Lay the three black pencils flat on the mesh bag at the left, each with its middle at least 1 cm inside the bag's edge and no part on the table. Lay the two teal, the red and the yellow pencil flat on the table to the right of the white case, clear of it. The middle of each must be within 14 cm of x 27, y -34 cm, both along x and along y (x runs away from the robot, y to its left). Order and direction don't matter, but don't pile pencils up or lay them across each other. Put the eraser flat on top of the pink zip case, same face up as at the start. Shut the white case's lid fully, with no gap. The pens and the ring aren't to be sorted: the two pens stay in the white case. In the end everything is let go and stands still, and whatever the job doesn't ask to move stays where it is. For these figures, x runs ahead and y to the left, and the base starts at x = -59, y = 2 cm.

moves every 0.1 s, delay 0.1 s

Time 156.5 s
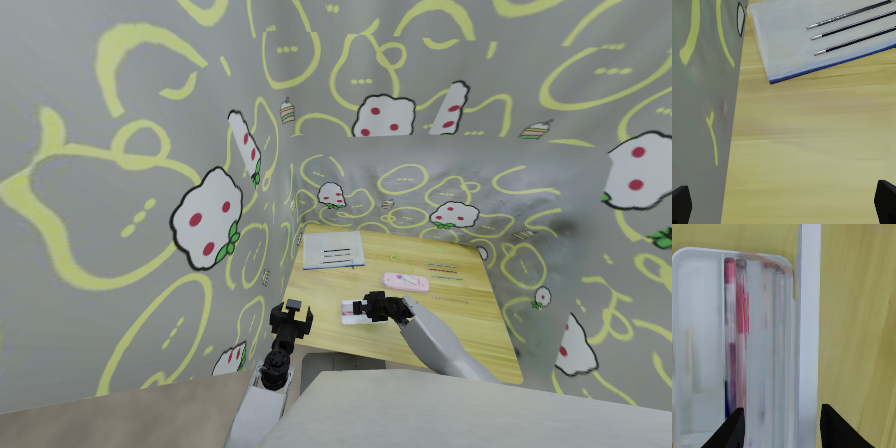C554 R537706290462590522495474597036e616642188 L471680286504559580598515484089e456625136 E500553

R500516486
R501518486
R501518485
R500515482
R500512481
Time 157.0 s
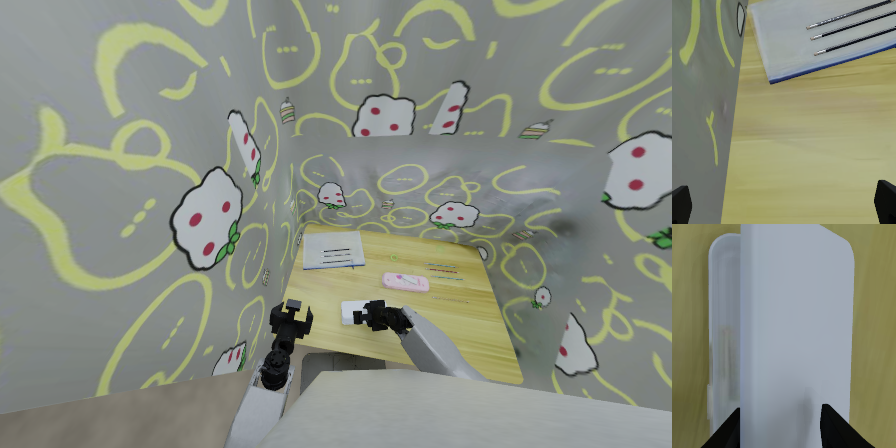C554 R538712285462590522495474596036e617640184 L471680286504559580598515484089e456625136 E500553

R499507486
R499508490
R500509493
R501509493
R500508492
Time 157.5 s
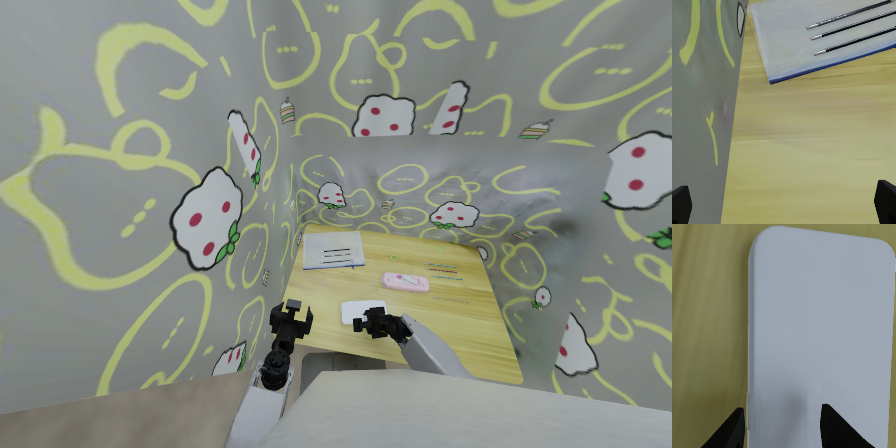C554 R538716280462590522495474596036e617639180 L471680286504559580598515484089e456625136 E500553

R500505494
R500506496
R500507498
R500509497
R499507497
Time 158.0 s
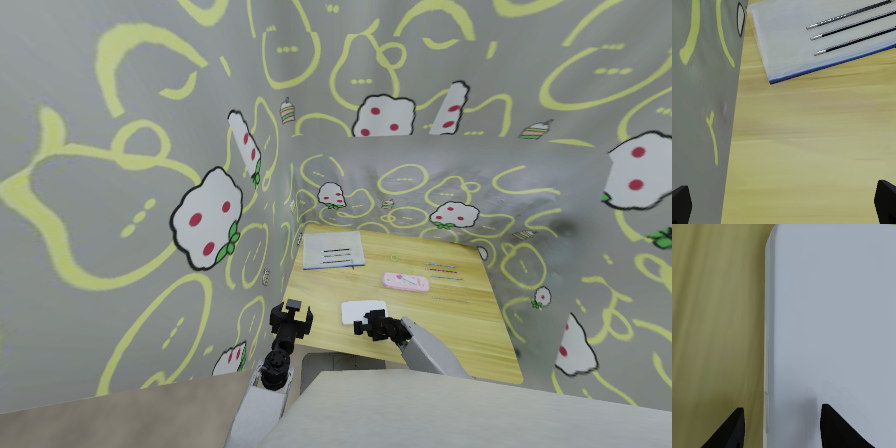C554 R539719278463590522495474597036e617639179 L471680286504559580598515484089e456625136 E500553

R498504498
R498502498
R499502498
R499502498
R499502498
R499502498
R499502498
R499502498
R500501499
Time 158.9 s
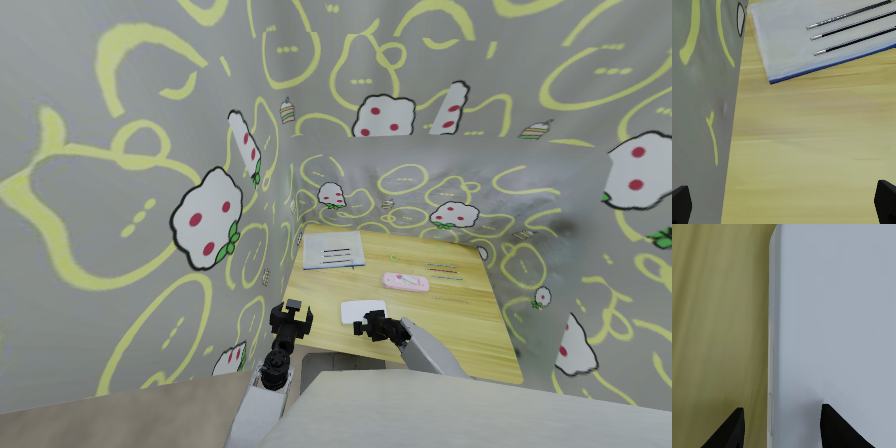C554 R538720278462590523495474596037e617638177 L471680286504559580598515484089e456625136 E500553

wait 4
R500485492505500500500
R501468486510500500500
R499469478513500501500
R503481479513500501500
R504490481510500500500
R502492489506500500500
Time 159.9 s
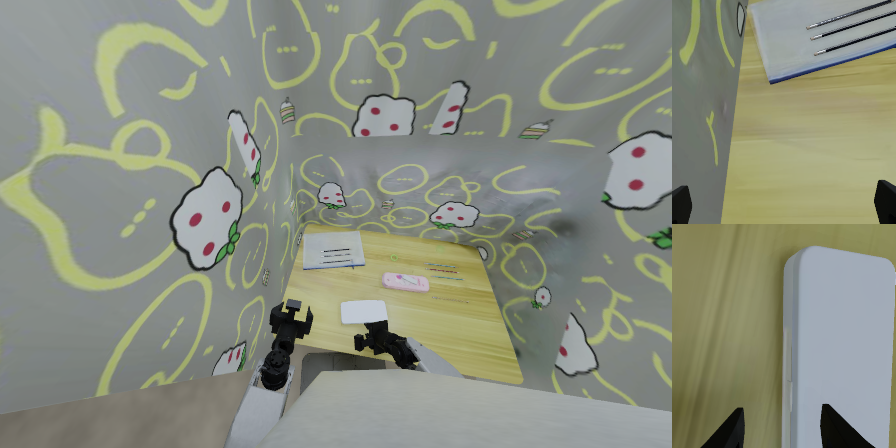C554 R538712268462584538495458590037e621632167 L471680286504559580598515484089e456625136 E500553

R501490495506500501500
R501488499508500501500
R501490496507500500500
R502492494505500500500
R501491497506500501500
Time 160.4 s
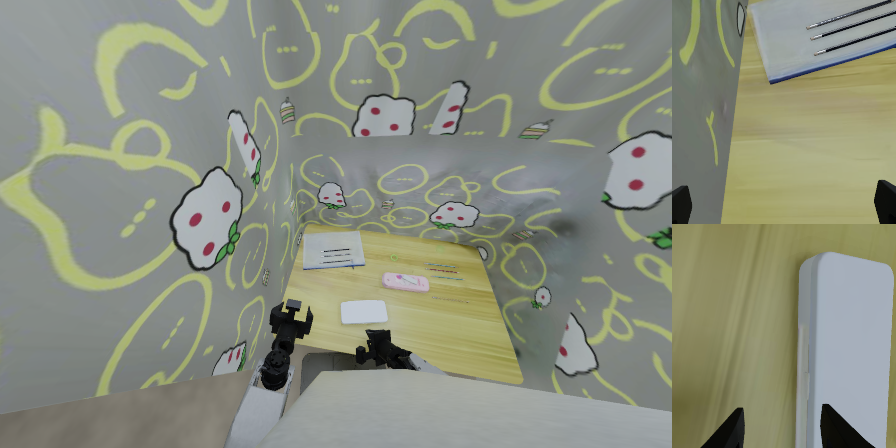C554 R538710264461581544495450587037e623628161 L471680286504559580598515484089e456625136 E500553

R501491498506500501500
R501492497505500500500
R501492498504500500500
R500492502503500500500
R501493505
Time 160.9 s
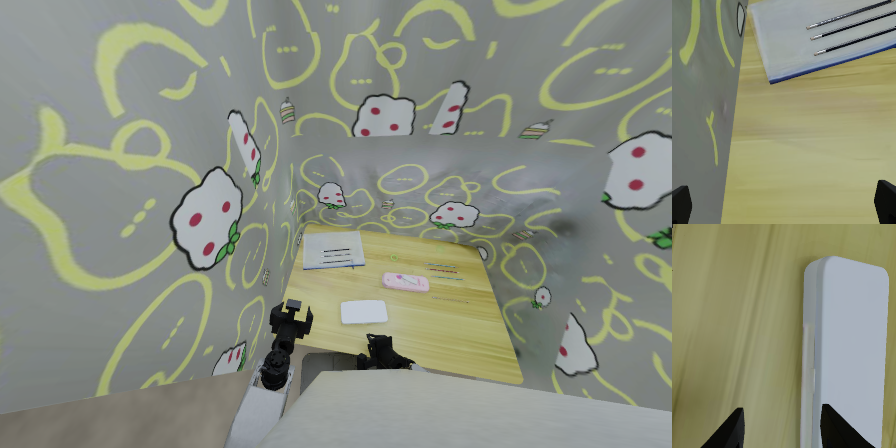C554 R538709261461578548495446584037e624625158 L471680286504559580598515484089e456625136 E500553

R501493506
R501494506
R501494506
R501495504
R500497503
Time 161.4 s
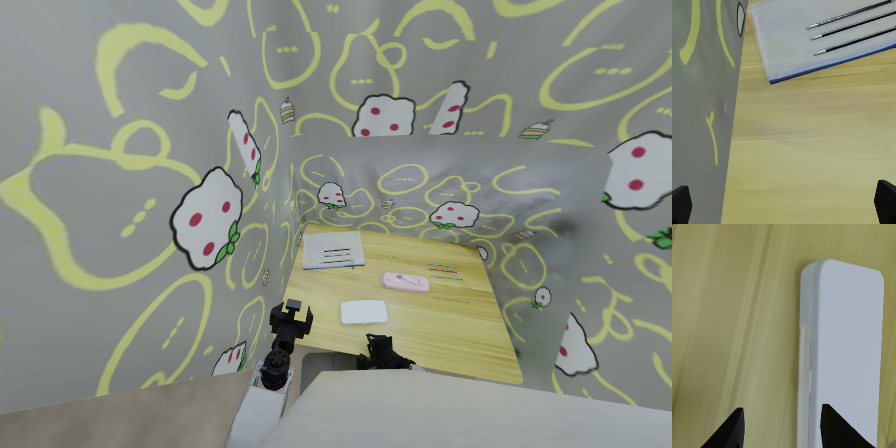C554 R538708262460578549495445583037e624625157 L471680286504559580598515484089e456625136 E500553

R500498502
hold
hold
hold
hold
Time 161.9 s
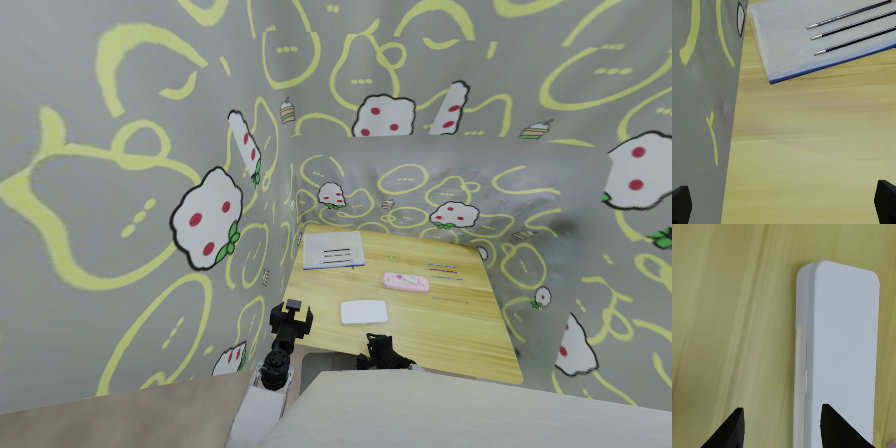C554 R538708262460577549495445583037e624625157 L471680286504559580598515484089e456625136 E500553

hold
hold
hold
hold
hold
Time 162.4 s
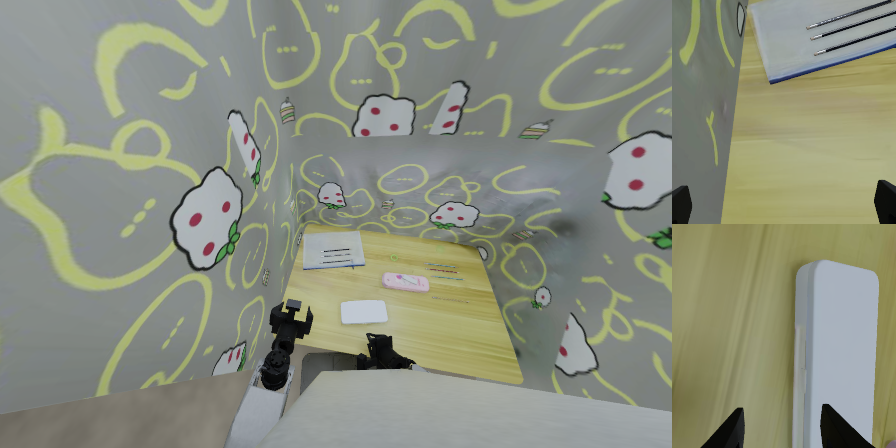C554 R538708262460577549495445583037e624625158 L471680286504559580598515484089e456625136 E500553

hold
hold
hold
hold
hold
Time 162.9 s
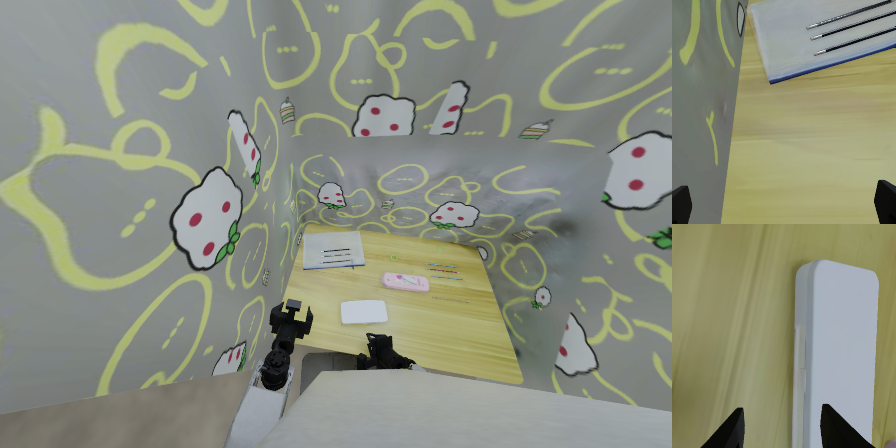C554 R538708262460577549495444583037e624625158 L471680286504559580598515484089e456625136 E500553

done
